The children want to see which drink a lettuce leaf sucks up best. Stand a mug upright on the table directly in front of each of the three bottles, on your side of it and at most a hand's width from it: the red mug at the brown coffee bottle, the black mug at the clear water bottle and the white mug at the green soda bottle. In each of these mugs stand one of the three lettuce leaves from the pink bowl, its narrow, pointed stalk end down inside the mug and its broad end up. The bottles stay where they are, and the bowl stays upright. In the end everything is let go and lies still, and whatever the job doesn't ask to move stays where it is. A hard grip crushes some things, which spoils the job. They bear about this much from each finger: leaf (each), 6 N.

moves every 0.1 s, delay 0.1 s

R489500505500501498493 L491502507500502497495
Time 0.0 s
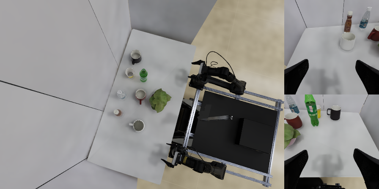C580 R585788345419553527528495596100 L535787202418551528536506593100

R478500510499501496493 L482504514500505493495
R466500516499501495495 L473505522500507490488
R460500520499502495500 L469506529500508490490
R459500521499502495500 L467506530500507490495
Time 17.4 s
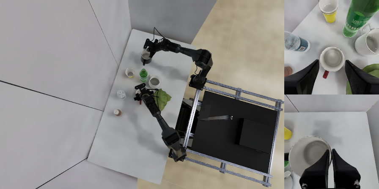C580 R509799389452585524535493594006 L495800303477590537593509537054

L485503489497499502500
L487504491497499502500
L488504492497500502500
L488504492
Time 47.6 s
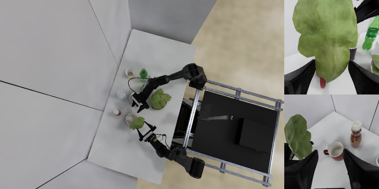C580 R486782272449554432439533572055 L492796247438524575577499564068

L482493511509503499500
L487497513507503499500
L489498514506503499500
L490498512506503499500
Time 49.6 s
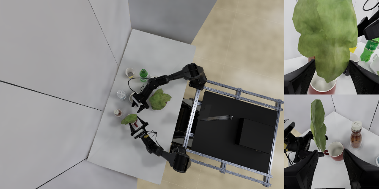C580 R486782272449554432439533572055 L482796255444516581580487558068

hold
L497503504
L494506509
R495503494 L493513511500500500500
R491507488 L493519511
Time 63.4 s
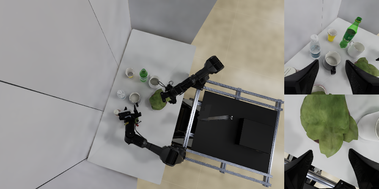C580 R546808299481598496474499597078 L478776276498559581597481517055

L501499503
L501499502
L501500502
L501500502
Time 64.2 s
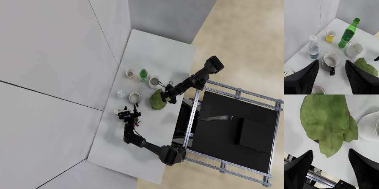C580 R546808299481598496474499597078 L478776277500557582597479515055

hold
R499507499500501500500
R498514499499502500500
R497519499
R496519498
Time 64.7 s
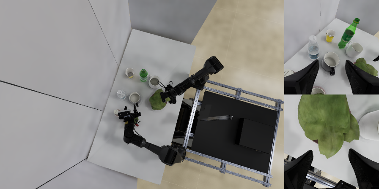C580 R546812299482598497475499597078 L478776277500557582597479515055

R496516498498502501500
R495513499498502501500
R495510499
R496509500
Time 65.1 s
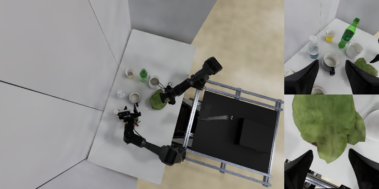C580 R546816299482598496476499597078 L478776277500557582597479515055

R496509500
R496509500
R496508500
R496505500
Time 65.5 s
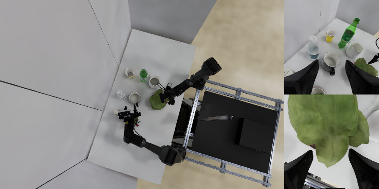C580 R546819299482598496476500597078 L478776277500557582597479515055

R497502500
R497500500
R497500500
R497500500
R497500500
R498500501
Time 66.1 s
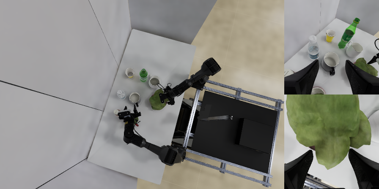C580 R545820298482598495476500597078 L478776277500557582597479515055

hold
hold
hold
hold
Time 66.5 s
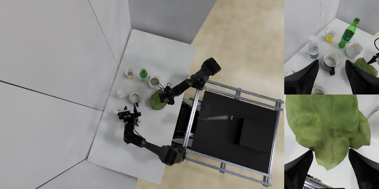C580 R545820299481598495477500597078 L478776277500557582597479515055

R500499500500501500500
R501498500499502500500
R501498500499502500495
R501498500500501500495
R500498500500501500495
R500498500500500500495
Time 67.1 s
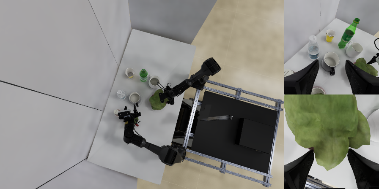C580 R545820299481598495479501598073 L478776277500557582597479515055

R501498499500500500495
R500498499
R500498499
hold
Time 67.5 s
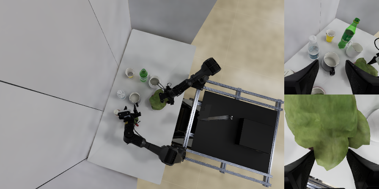C580 R545820299481598495479501598068 L478776277500557582597479515055

hold
R500498499
R500498499
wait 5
R500500500500500500505
R500500500500500500505
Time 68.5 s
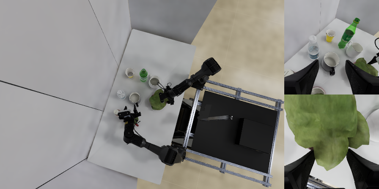C580 R545820299481598495479501598070 L478776277500557582597479515055

hold
hold
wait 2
R500500500500500500495
R500500500500500500495
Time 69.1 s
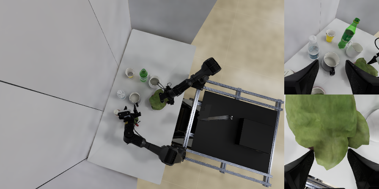C580 R545820299481598495479501598071 L478776277500557582597479515055

hold
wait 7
R500496500
R501492500
R502484500
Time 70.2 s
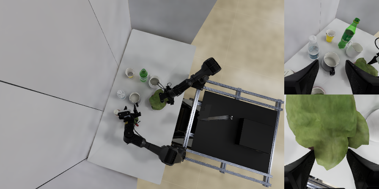C580 R545819299481598495479501598069 L478776277500557582597479515055

R502478500
R502484500
R502492500
R502499500
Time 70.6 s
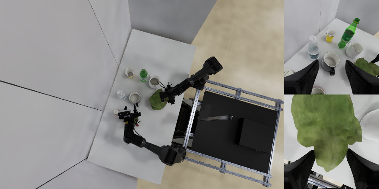C580 R545813299481598496480500598069 L478776277500557582597479515055

hold
hold
hold
hold
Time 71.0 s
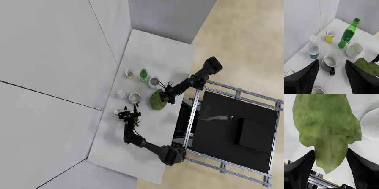C580 R545813299481598496480500598069 L478776277500557582597479515055

hold
R500504499
R500509499
R499509499
R499511499
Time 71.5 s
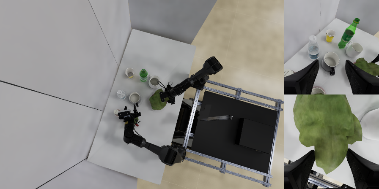C580 R545814299481598495480501598069 L478776277500557582597479515055

R500514500
R500516501
R500516501
R500516501
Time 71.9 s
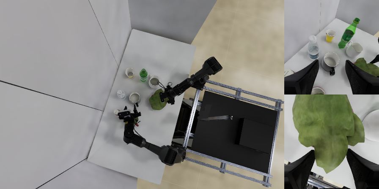C580 R545816299481598495479501598069 L478776277500557582597479515055

R500514501
R500511501500500499505
R500509501501500499505
R501508502
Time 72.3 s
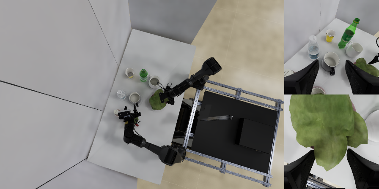C580 R545818298481598495479501598073 L478776277500557582597479515055

R501507502
R501507502
R501507502
R500505502
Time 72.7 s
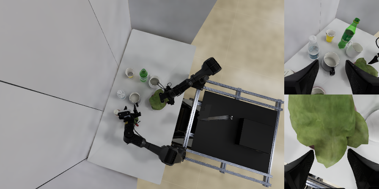C580 R545819298481598495479501598073 L478776277500557582597479515055

R500503501
hold
hold
hold
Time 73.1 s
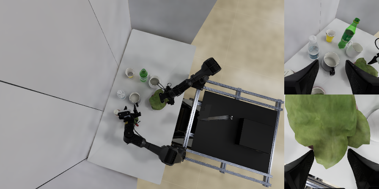C580 R545820299482598495479500598073 L478776277500557582597479515055

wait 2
R499500499
R499501498
R499500498499500500494
R499499498499500501494
R499499498
hold
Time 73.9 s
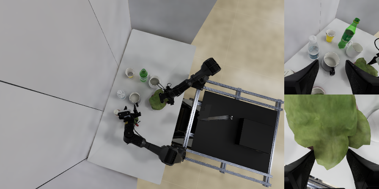C580 R545820298481598495479501598068 L478776277500557582597479515055

hold
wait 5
R500499500500500500505
R500499500500500500505
hold
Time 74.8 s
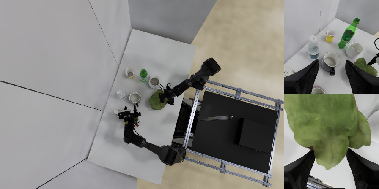C580 R545820298481598495479501598072 L478776277500557582597479515055

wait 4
R499499499
R499499499500500500494
R499499500500500500494
hold
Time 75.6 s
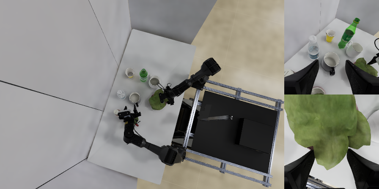C580 R545820298481598495479501598068 L478776277500557582597479515055

hold
hold
hold
hold
hold
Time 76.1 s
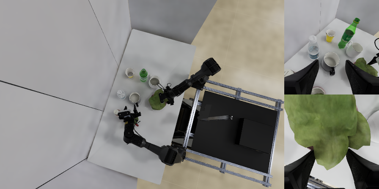C580 R544820298481598495479501598067 L478776277500557582597479515055

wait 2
R500496500
R501492500
R501484500
R503478500
R502483500
R502490500
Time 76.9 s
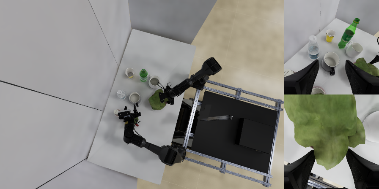C580 R544814299481598496480500598067 L478776277500557582597479515055

R502497499
R501498499
R501498499
R501498499
hold
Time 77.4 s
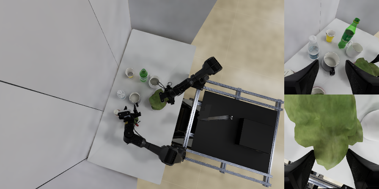C580 R545814299481598495480501598067 L478776277500557582597479515055

hold
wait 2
R495490502498500504500
R489480503497499508500
R477473506494498515500
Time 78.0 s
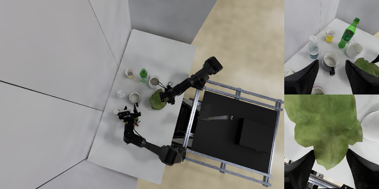C580 R544811298478597494478502598067 L478776277500557582597479515055

R466471509492497520500
R457477511492497523500
R453484511492496524500
R468493507495498516500
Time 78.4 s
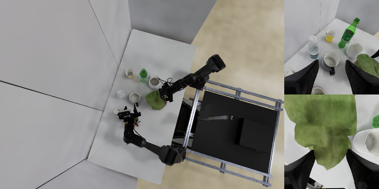C580 R532802301458589484474504596067 L478776277500557582597479515055

R468496507495498517500
R464497507494499519500
R457496508494499523500
R455495507495499524500
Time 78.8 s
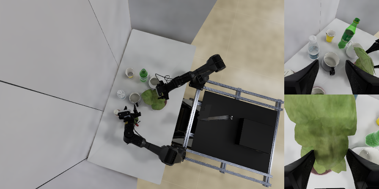C580 R522800303441578477470505595067 L478776277500557582597479515055

R455496506496500525500
R456497506497501525500
R457497504498502525500
R459496503499503525500
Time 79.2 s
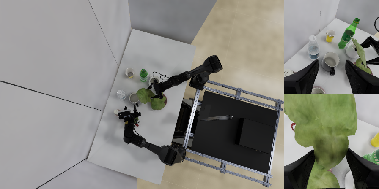C580 R508799303423558473468501595067 L478776277500557582597479515055

R461496502500504525500
R464496503500505524500
R474497502500504518500
R479499501500503514500
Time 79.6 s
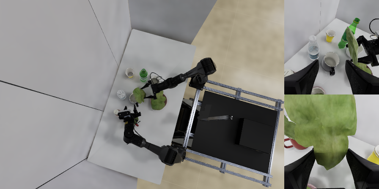C580 R496797303410537476472494596067 L478776277500557582597479515055

R483501500500503510500
R483502500501503509500
R484499499501502508500
R486497500500502508500
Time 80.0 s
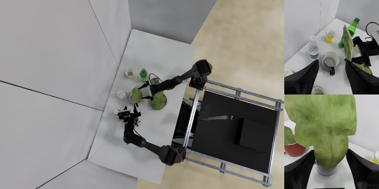C580 R491798303407530479475491596067 L478776277500557582597479515055

R488497500500502507500
R489498500500502507500
R489498499500501507500
R490498500500501506500
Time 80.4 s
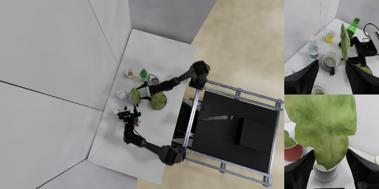C580 R488798302405525480477490597067 L478776277500557582597479515055

R493498501500501504500
R495498501500501503500
R497498501
R497498501
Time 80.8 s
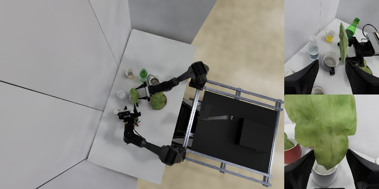C580 R487798302405523480477489597067 L478776277500557582597479515055

R498498501
R498498500
R498499500
hold
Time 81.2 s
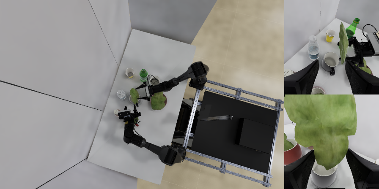C580 R486798302404522481478489597067 L478776277500557582597479515055

hold
hold
hold
R494502499
R487505499
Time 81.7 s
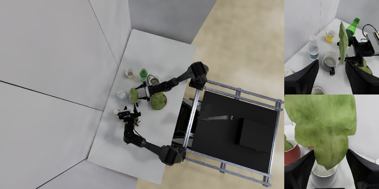C580 R486798302404521481478489597067 L478776277500557582597479515055

R483513498500499501500 L500504505500500500492
R483520499 L500508510500500500492
R489526501 L501515518
R494528503 L502520526
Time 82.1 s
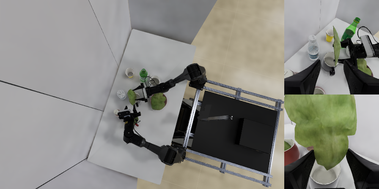C580 R481804300404521480477488597067 L478778279500558582597479515048

R498518504 L502516521
R499509503 L501516520500500501493
R500503504 L501515519500500501493
R501502504 L501515520
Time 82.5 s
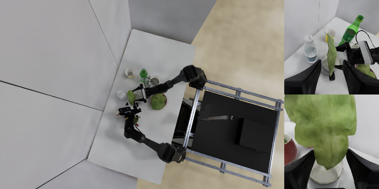C580 R480808300404520480477488597067 L479783285500558582597479515042

R501502504 L501511515
R501502504 L501509513500500500491
R501502503 L501507512501500501491
R501503502 L501506512501500501495
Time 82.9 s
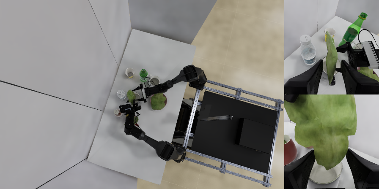C580 R480808301404520480477488597067 L479787289501558581597479514033

R501502501 L500505512
R501501501 L500505511
L500505511
L500504511
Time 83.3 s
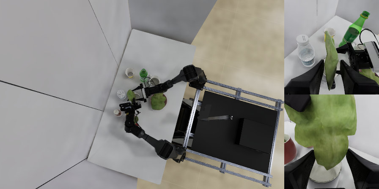C580 R480809301404521480477488597067 L479789292501558581597478514033

L500501509
L500500507
L500498505
L500498504
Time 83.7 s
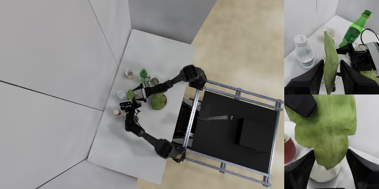C580 R480809301404521480477488597067 L479790293501558581597478514033

L500498504
L500498504
L500498503
L500499502
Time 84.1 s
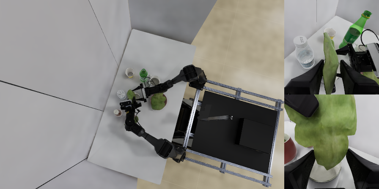C580 R480809301404521480477488597067 L479790294500558582597479514033

hold
hold
R505500502499500500511
R510500504499500500511
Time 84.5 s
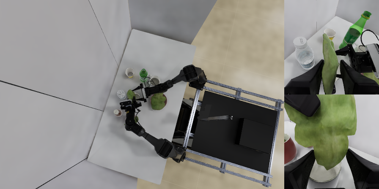C580 R481809302404521480477488597072 L479789294500558582597480514033

R519497505500500500506 L502501500499500503500
R524494505 L504503500499500506500
R527491505 L507505499498500510500
R525491503 L509505498498500512500
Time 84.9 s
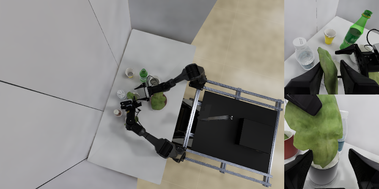C580 R488808304404522480477489597078 L480791295497558581598484514033

R519493501 L508503498498500511500
R511495499 L509504498498500512500
R505497498 L510505498498500514500
R502498498 L511505498498500515500
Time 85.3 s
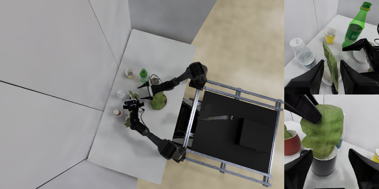C580 R492806305404521480477489597078 L483792295490559580599498514033

R501499497 L510504498498500514500
R501499498 L508503498498499512500
R501499498 L507502498498499511500
R500500498 L507502498499500511500
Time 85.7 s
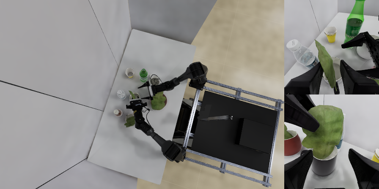C580 R492806305404521480477489597078 L485794295481559579598513514033

L507503498499500511500
L506502498499500507500
L504500498499499504500
L502499497
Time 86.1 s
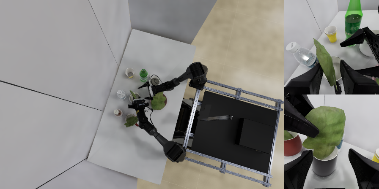C580 R492805304404521480477489597078 L487795295476557578597522513033

L502499497
L502499497
L502500497
L502500497
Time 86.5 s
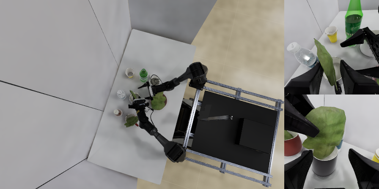C580 R492805304404520480477489597078 L487795295475557578596523514033

L501500498
hold
hold
hold
